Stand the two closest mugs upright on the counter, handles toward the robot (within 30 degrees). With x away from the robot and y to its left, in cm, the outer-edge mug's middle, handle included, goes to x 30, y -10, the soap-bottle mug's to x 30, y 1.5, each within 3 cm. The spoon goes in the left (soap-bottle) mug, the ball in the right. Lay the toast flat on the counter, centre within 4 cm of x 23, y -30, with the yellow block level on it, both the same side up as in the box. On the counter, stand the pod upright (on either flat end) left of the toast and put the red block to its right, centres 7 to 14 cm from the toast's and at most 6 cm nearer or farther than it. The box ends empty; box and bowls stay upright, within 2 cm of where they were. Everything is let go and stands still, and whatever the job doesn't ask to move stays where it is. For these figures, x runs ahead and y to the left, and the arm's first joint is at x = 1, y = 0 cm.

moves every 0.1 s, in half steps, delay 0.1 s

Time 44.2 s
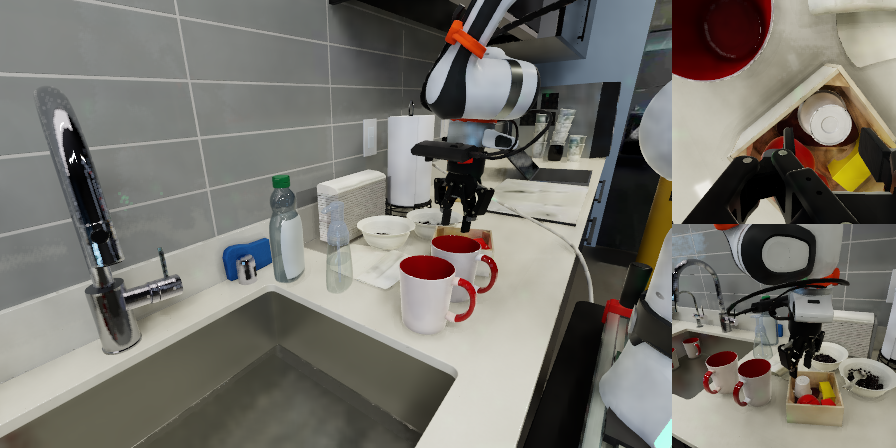C520 R563569421490599495454500589053e589428338

R505516519
R503510520
R504506522
R504502524
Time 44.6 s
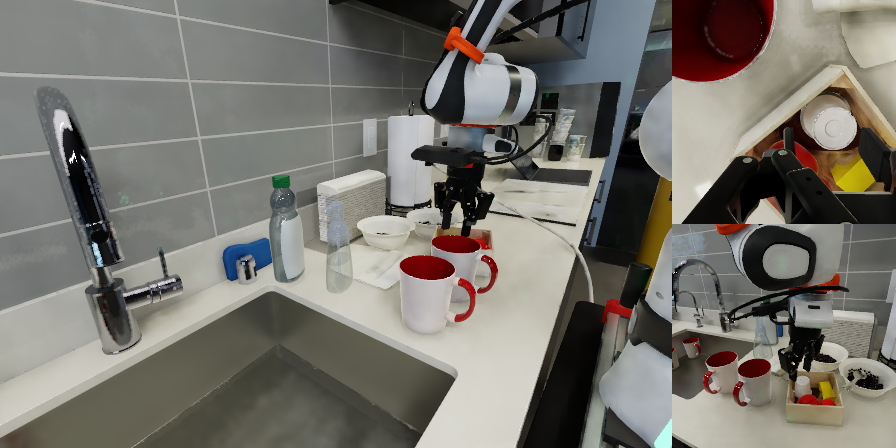C520 R563571420490599494453501588053e589428339

R504502524
R504502524
R505504519
R506504513
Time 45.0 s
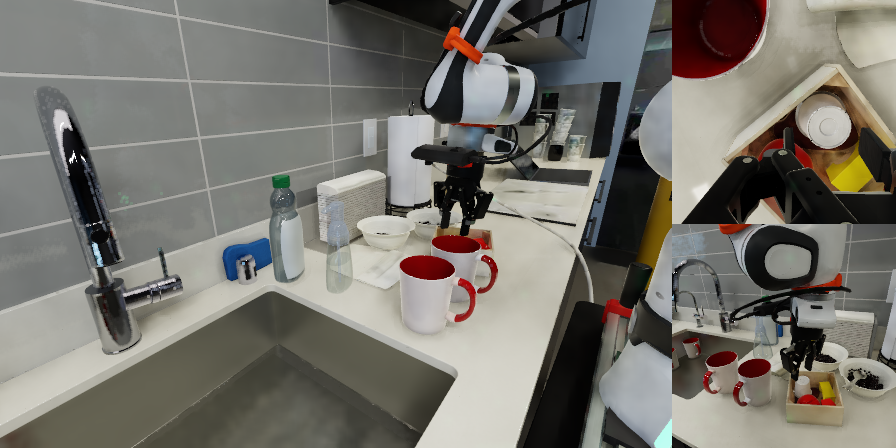C520 R563571422488599494453500588053e589429341

R504504507
hold
hold
R498496494
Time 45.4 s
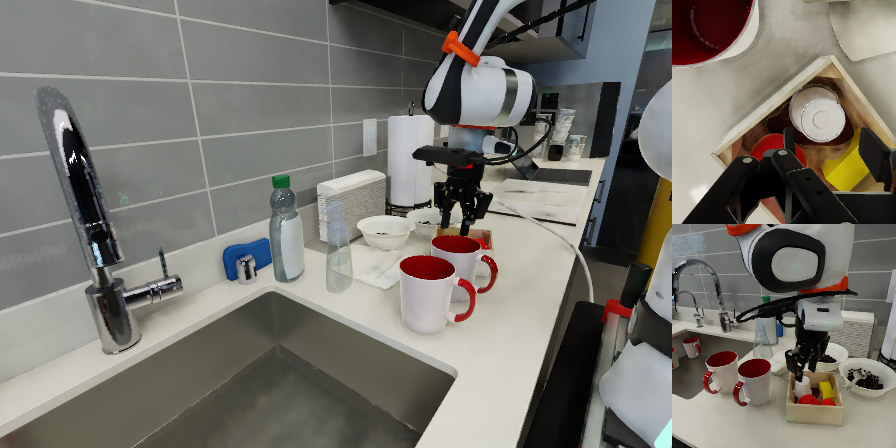C520 R564572424488599494453500588053e589429343

R500496494
R500496494
R500496494
R500496494
R500496494
R499494496
R499494496
R499494496
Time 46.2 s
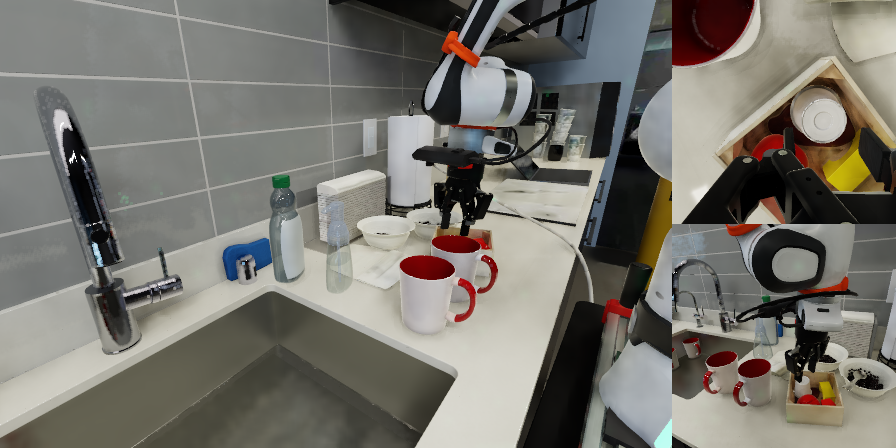C520 R564572423488599493453500588053e589429343

R499496498
hold
hold
hold
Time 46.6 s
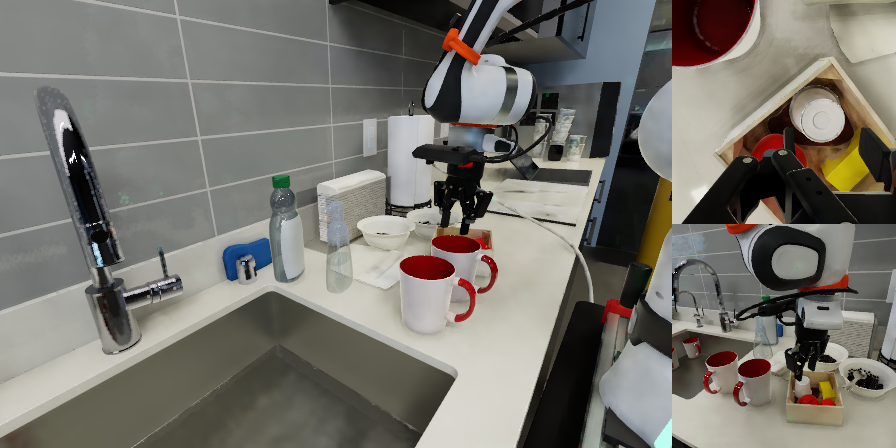C520 R564571423488599493453500588053e589429342

R501502498
R498510501
R495516505
R496526507
R496536507
R494536510
R495538512
R494538514
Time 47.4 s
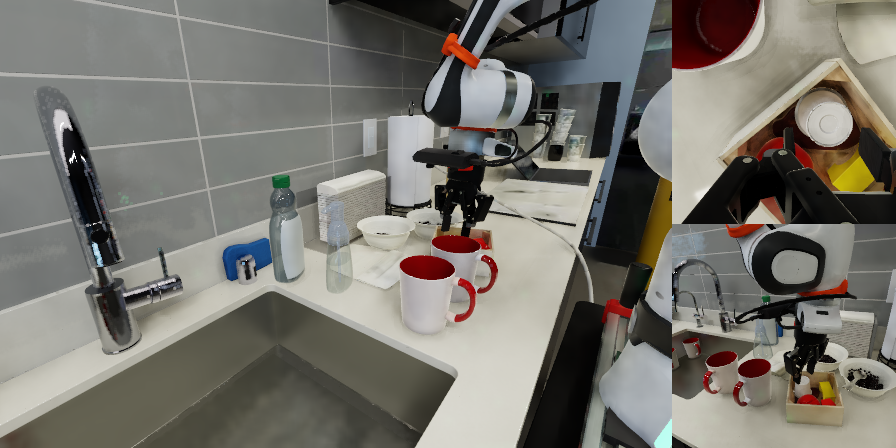C520 R564574422488599492453502588053e588430344

R494532514
R494532514
R492532515
R494532514
